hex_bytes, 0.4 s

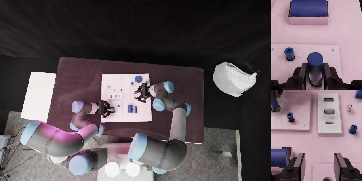R 15 1329 317, -71 71 -2, -3 0 100, 31. L -164 1383 217, 71 71 3, 3 1 -100, 14. Camera 1445, 1 97 26, 100 -1 0

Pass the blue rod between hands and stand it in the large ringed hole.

8037FB7FE800800800A318037FF808800800800FE9
